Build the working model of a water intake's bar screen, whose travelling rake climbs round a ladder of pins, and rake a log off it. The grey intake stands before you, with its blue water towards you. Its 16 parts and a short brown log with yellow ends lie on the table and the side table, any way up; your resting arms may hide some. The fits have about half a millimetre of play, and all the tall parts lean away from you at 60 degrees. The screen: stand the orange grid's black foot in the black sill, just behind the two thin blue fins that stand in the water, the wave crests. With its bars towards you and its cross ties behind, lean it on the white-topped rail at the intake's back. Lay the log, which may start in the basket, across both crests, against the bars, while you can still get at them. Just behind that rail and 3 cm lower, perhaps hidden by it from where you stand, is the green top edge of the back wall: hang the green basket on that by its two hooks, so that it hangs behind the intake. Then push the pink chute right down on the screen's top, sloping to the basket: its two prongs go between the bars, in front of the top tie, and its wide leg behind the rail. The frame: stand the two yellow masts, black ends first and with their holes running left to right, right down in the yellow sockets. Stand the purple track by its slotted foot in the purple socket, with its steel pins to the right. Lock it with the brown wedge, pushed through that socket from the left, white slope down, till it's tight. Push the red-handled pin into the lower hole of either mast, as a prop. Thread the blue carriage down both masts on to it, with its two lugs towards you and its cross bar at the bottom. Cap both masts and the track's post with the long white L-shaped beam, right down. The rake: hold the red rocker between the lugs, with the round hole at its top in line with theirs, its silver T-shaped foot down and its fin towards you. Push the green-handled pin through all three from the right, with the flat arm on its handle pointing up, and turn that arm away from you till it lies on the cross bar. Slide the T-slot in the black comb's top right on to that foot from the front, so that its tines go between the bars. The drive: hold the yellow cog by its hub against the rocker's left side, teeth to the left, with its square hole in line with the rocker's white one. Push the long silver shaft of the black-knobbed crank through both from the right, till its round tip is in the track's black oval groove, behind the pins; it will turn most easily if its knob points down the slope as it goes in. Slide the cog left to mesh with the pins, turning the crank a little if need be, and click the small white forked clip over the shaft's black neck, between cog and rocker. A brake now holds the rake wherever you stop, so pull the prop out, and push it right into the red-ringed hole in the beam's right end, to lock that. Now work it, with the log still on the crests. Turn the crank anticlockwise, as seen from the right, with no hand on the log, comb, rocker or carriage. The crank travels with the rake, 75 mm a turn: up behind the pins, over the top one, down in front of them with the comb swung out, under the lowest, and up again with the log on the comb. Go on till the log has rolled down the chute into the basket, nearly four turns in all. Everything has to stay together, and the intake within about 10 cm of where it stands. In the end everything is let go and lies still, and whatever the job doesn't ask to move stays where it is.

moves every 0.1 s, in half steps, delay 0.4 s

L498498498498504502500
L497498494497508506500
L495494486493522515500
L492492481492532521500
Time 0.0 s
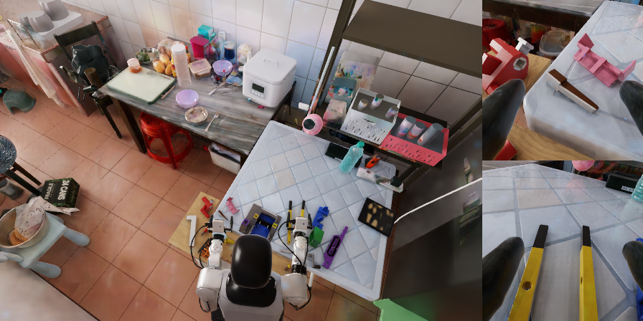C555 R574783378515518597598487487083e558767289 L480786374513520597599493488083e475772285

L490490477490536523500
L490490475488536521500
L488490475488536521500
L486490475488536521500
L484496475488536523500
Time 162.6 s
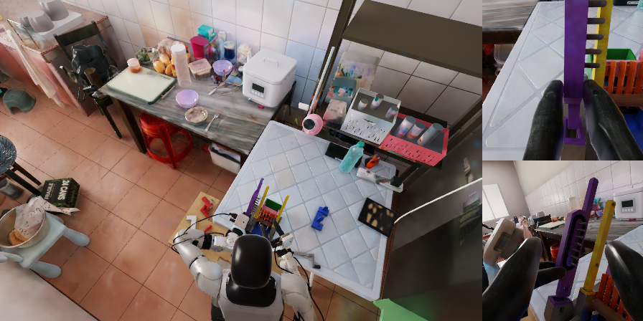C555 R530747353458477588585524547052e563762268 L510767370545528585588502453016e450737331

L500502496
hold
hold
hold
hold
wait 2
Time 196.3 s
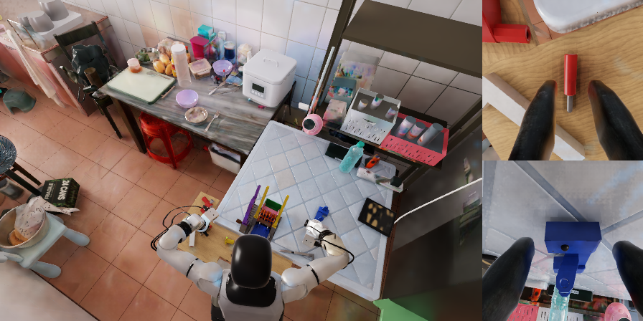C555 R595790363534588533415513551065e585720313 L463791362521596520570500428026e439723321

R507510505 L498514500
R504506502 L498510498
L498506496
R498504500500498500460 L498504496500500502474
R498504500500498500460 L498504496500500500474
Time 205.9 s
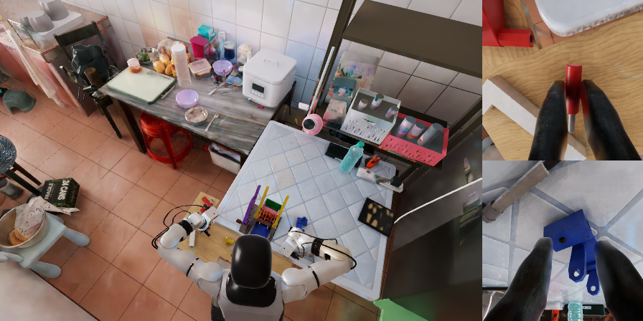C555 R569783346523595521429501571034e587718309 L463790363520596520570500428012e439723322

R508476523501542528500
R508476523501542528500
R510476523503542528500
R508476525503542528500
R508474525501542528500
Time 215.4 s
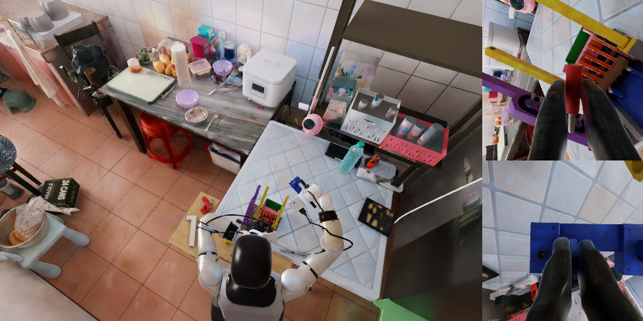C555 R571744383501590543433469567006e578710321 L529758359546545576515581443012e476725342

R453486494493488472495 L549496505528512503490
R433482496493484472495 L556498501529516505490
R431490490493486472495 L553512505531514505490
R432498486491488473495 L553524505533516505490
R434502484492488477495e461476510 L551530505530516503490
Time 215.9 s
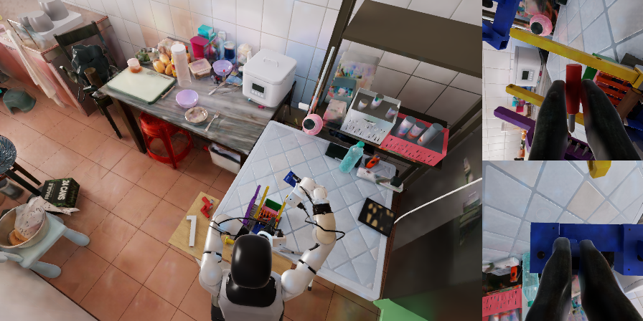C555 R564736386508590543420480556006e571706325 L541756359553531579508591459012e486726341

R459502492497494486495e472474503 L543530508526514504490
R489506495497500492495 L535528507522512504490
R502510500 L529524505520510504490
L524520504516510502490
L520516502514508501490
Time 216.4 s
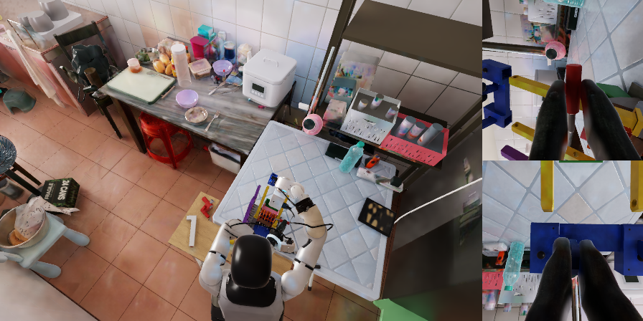C555 R548734384519589541411498546006e563702329 L553761358561518577500597477012e496730337

Re493480493 L516512502512506501490
Re493478493 L512508501508504501490
R504504500 L508510503508506501490
R506508499 L506512503510506503490
L506514503512508503490
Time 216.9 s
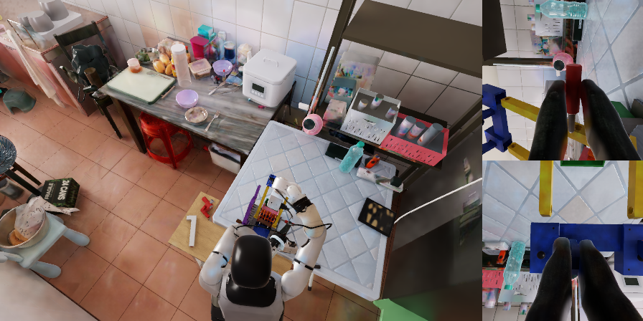C555 R547734383520589540411500546006e562700329 L559766359566510574497599489012e501734334

L507512505510508503490
L506508501506506501490
Re497486494 L504504500
Re497488494
hold
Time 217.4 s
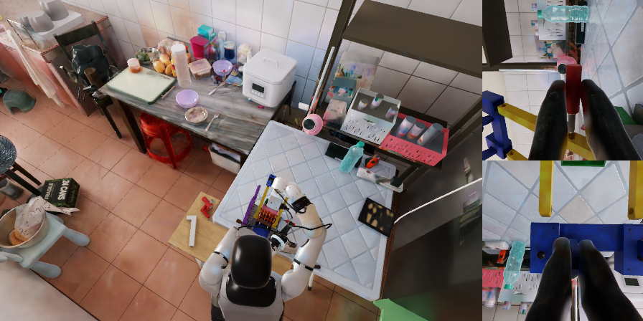C555 R548735383521589539411501546006e561698328 L560768360568507573496600494012e502736333

hold
hold
hold
hold
hold
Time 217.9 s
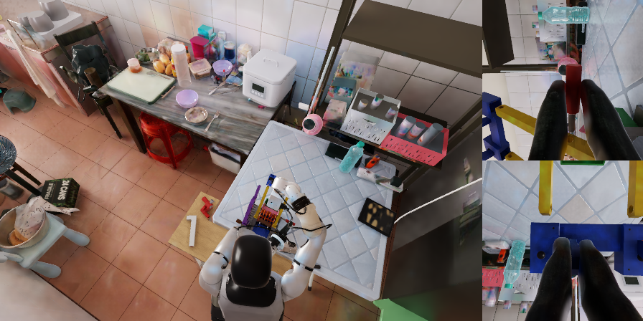C555 R548735383521589540411500546006e561697327 L560769360569506572495600496012e502736333

hold
hold
hold
hold
hold
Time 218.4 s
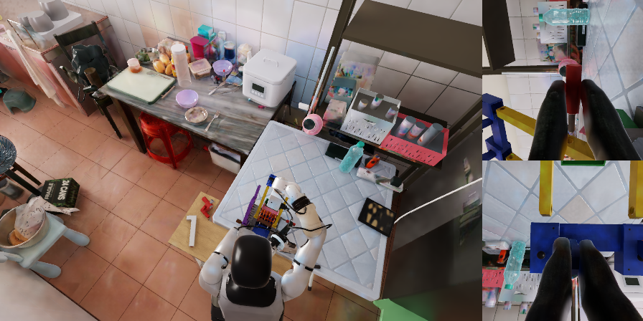C555 R548735383521589539411501546006e561697327 L560769360569506572495600497012e502736333

L496496500502500498490
L492494501504500496490
L492494499
L492496503
L494498503
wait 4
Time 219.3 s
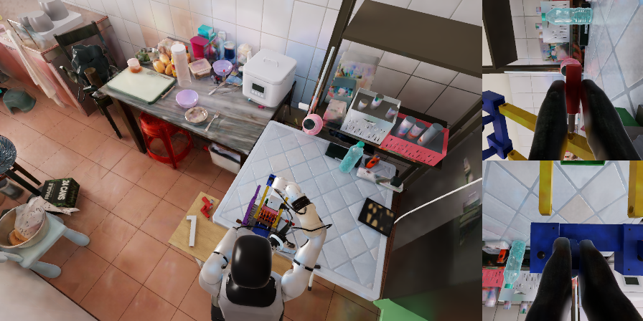C555 R548735383521589540411500546006e561697327 L559768360570504572497600498012e501737333

hold
hold
L500498500502498500490
L498498502500496500490
L496500504
L496502502
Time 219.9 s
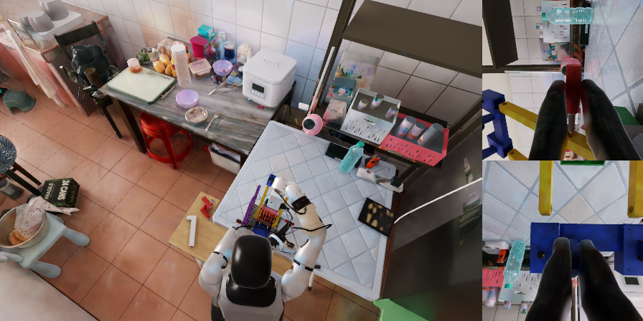C555 R548735383521589540411500546006e561697327 L559768360570504572497600498012e501736333

L496500500511500493490
L496498502525500488490
L496498504510500497490
L496498504489498509490
L496500502469498515490
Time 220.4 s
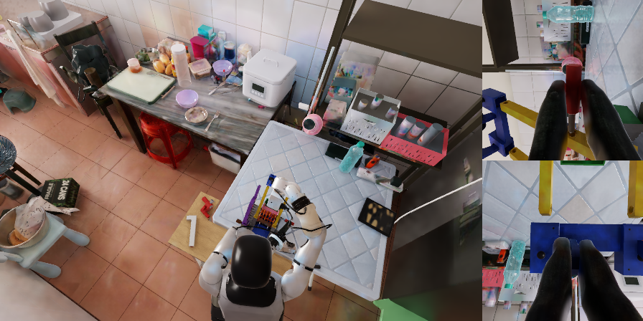C555 R548735383521589540411500546006e561697327 L559768360569503572497600499012e501736333

L496506500463498517490
L496506502488498505490
L494504505513498493490
L495498507531498485490
L494496505535500485490
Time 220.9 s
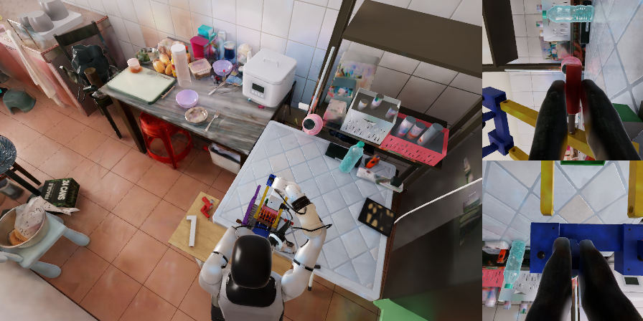C555 R548735383521589540411500546006e561697327 L558768361569506572496600495012e500736334

L495498507512500497490
L495500507487500509490
L496502502483500512490e487482513
L496502502490498505490e491496507
hold
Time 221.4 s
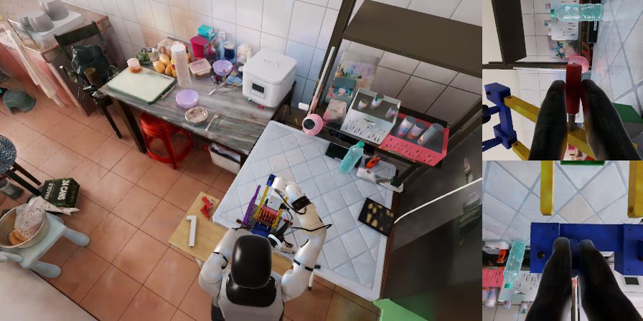C555 R548735383521589540411500546006e561697327 L557768361569495573502600505012e500739333

hold
hold
L496500502487498507490
L494500505475498514490
L492500503492498505490
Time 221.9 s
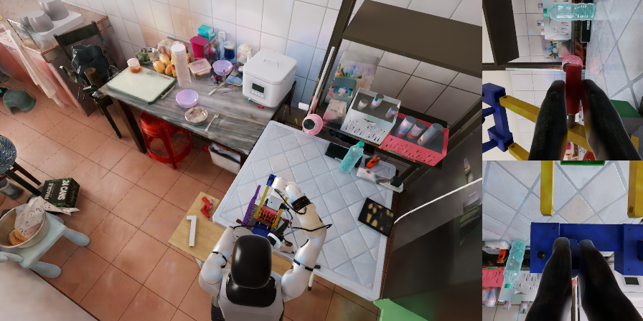C555 R548735383521589540411500546006e561697327 L557768361569502572498600499013e498737335

L492500503515498493490
L491500507533498485490
L491500509537498484490
L491500509512498497490
L491500507487498509490
L492502503469500517490
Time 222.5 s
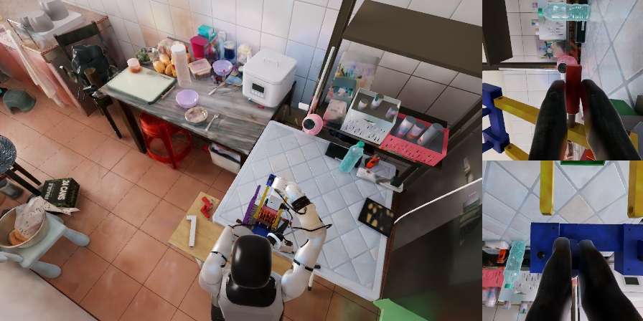C555 R548735383521589540411500546006e561697327 L556768361569504572498600496012e498736335

L492502505465498517490
L492502505491498507490
L492500505516498495490
L495500507519496492490e495532492
L495500507512498497490e496520496
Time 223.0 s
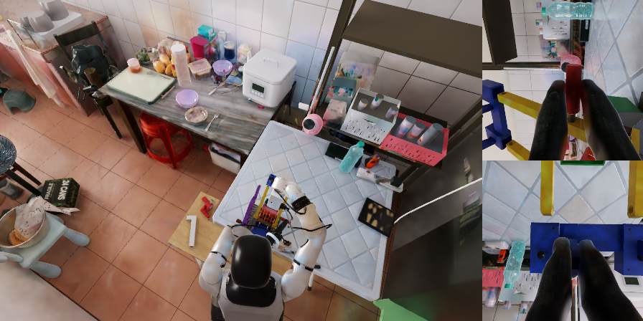C555 R548735383521589540411500546006e561697327 L555768362569506572496600495012e497737336

L497500506
L496502504
L496500504
L496500502
L496500502
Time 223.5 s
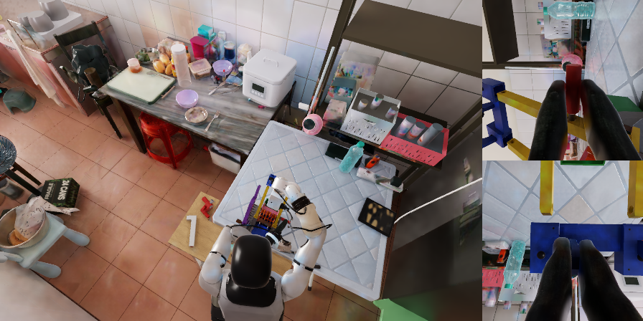C555 R548735383521589540411500546006e561697327 L555768362569503572498600498012e496738336

hold
L500500500
hold
L500500500502500500514
L500500498502500500514
L502500498500500500511
L504500496
L504500496
L504500496
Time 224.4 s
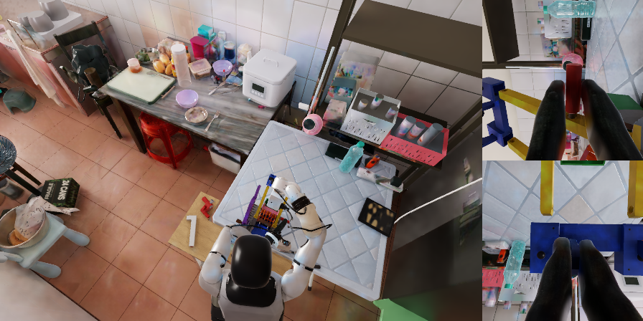C555 R548735383521589540411500546006e561697327 L554768363569502573497600499019e496738336

L504500496
L497500490
L489500485
L484500479
L478500480
L473500474
L471500469
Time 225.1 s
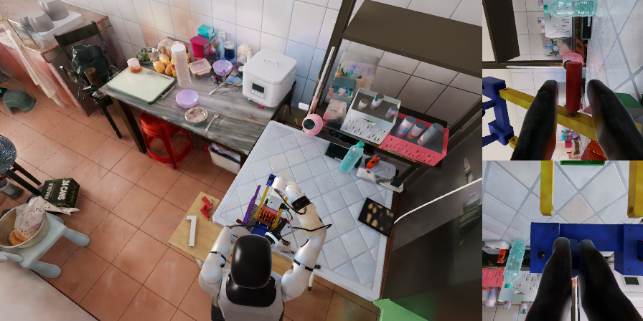C555 R548735383521589540411500546006e561697327 L554768362569502573498600500025e495738336

L451498472498512500522
L434494480498524502522e424482525
L438492482498526502512e422478521
L445492473498532500500
L441492473498534500500
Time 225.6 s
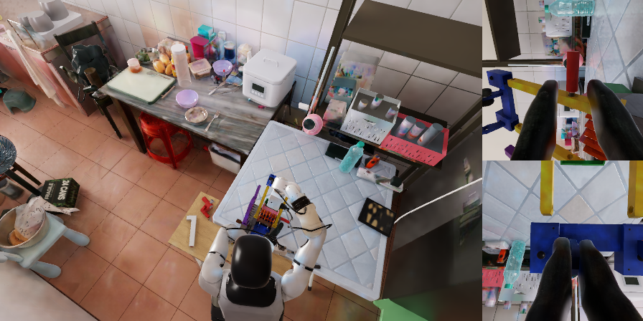C555 R548735383521589540411500546006e561697327 L548768357569502573498600499030e491738337

L426494479496534502500
L454504476494524503500
L450510481491520511500e439474492
L437512490492518519500e428466485
L427506495494520521500
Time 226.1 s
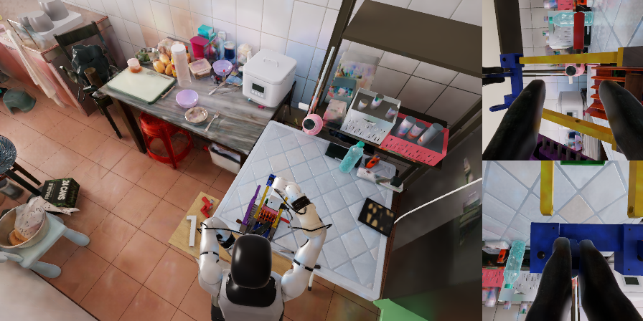C555 R548735383521589540411500546006e561697327 L534765357579502562496600501047e477732341

L433516492493518529500
L424528501489510537500
L444522499493504531500
L453522496493508533500
L442524503494506539500
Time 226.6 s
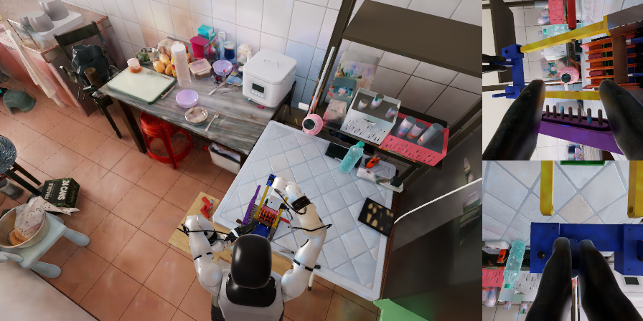C555 R548735383521589540411500546006e561697327 L519764357587512549487599499047e461722338

L448518507495504529500
L448524505495504531500
L436528508491502537500e468490459
L445520509495500531500
L446520507495504533500
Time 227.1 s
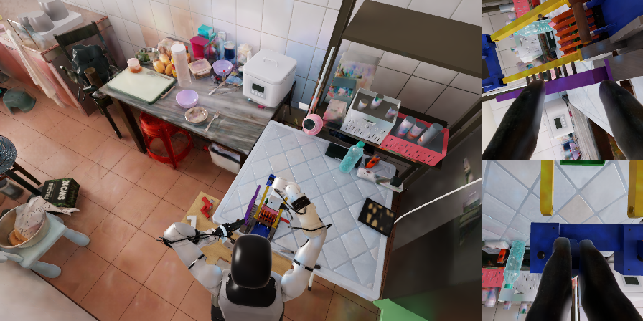C555 R548735383521589540411500546006e561697327 L505767360581535547463593496047e446715328

L437522512493504537500
L443520511495500531500
L441524510493500531500e484508477
L431524513493498537500e486510479
L443512515497500528500
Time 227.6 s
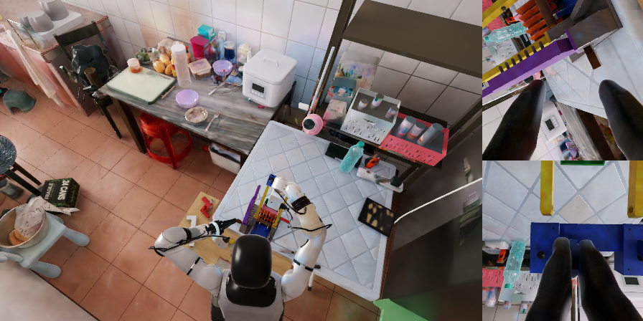C555 R548735383521589540411500546006e561697327 L495770361574552544445583495047e441713321

L445512517497502530500
L431516518495500537500
L443514515497498530500
L439518512495498533500e496512498
L431524513493500537500e498514502
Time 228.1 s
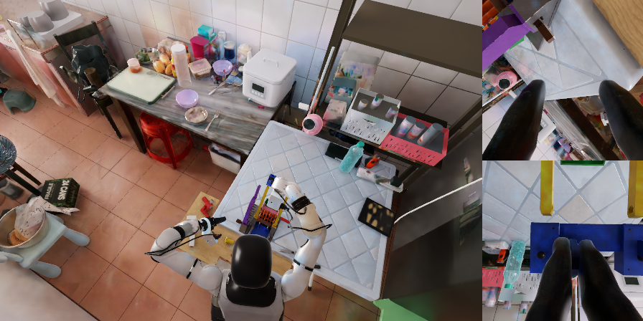C555 R548735383521589540411500546006e561697327 L481774365557571542424565493047e438713316

L447510517496502526500
L447508517497504528500
L438522508491506535500
L450520505492504527500
L450522501490502525500
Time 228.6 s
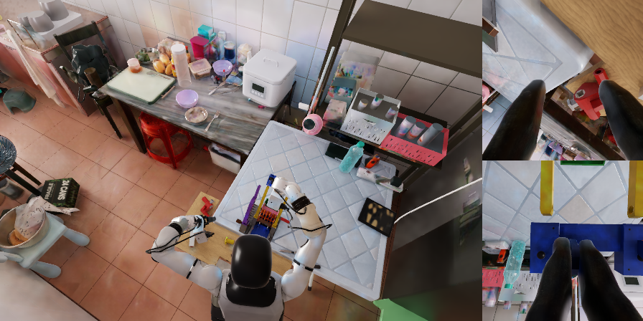C555 R548735383521589540411500546006e561697327 L468778367538585538410544491047e438714317

L450524499490502525500
L448526499490504527500
L462516498494502519500e501512506
L470514497493502515500e500512504
L474508502495502514500
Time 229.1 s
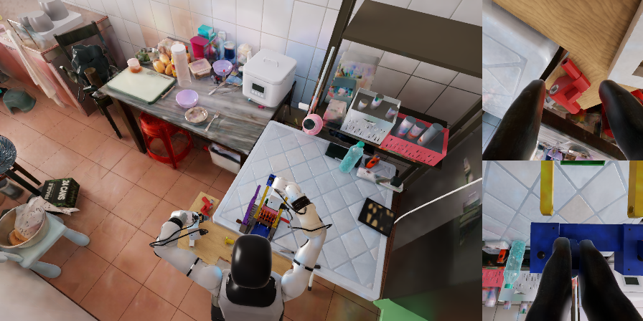C555 R548735383521589540411500546006e561697327 L459782369522592532403525495047e440713320

L472506507497502514500
L474510502497500512500
L476510500497500510500
L476510498495500511500
L476510496495500511500
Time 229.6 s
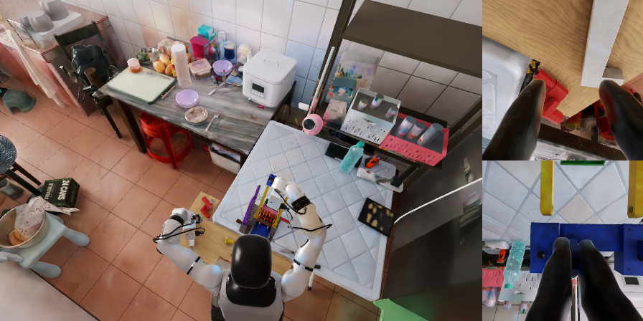C555 R548735383521589540411500546006e561697327 L452786369510596527401511498047e441715323

L478510496495498511500
L484508498499498506500
L488506497
L490504497
L490504497
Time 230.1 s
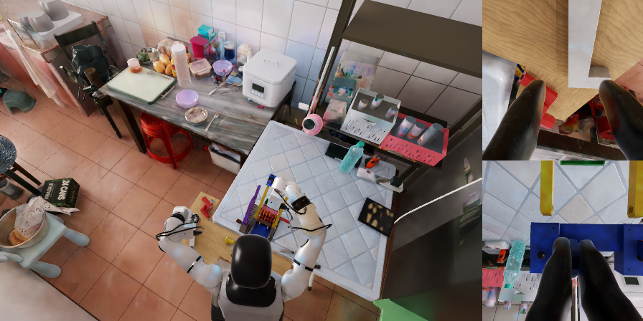C555 R548735383521589540411500546006e561697327 L449787369503597524400503500047e443715325

L492504497
L492504497
L492502499
L494500499
hold
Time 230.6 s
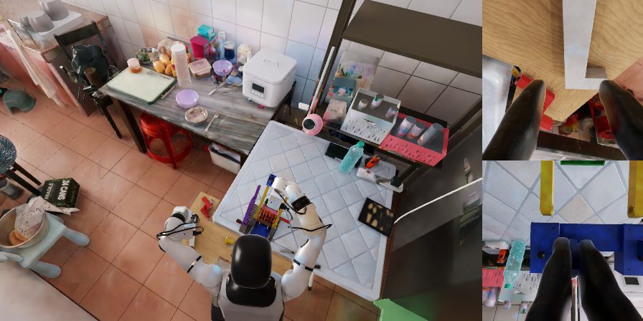C555 R548735383521589540411500546006e561697327 L448788369502597524400502500047e443716325

hold
hold
hold
R500502498502498502495
R498506498504498504495
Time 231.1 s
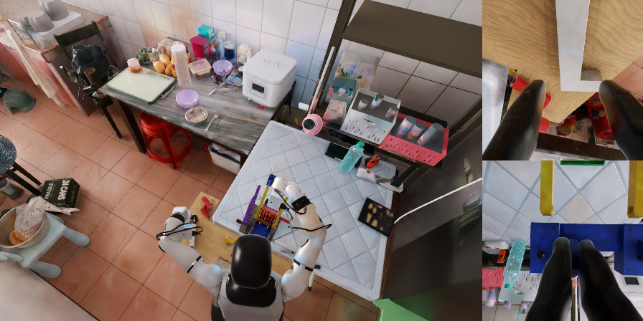C555 R548735383521589540411500546006e561697327 L447788369501597524400501499047e443716325

R496508496
R496510498
R500508498
R502504500
R504504500
R502504500
R502502502
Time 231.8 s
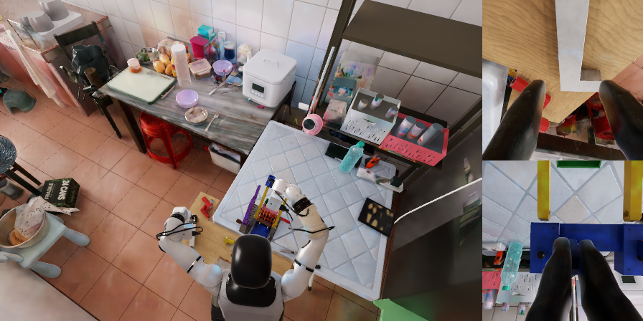C555 R547736383519589541411498545006e562697326 L447788369501597524400501499047e443716325

hold
hold
hold
hold
R500498502
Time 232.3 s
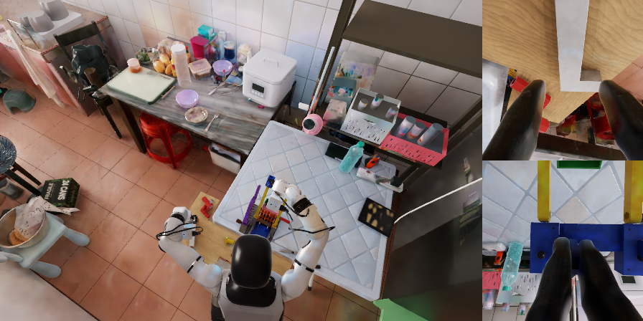C555 R547736383519589541411498545006e563697326 L447788369501597524400501499047e443716325

R505498506
R502500502
R500504500
R498504498
hold
hold
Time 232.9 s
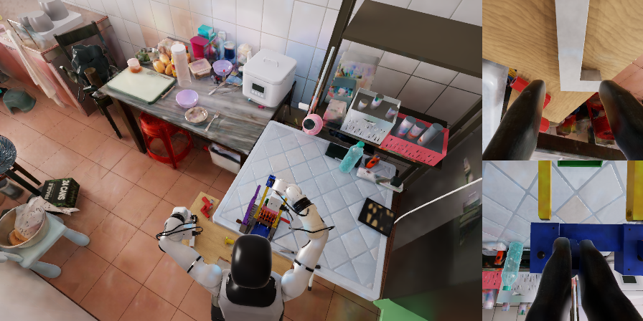C555 R547736383519589541411498545006e562697327 L447788369501597524400501499047e443716325

hold
hold
R502500498
R502502498
R500504496
R498506496
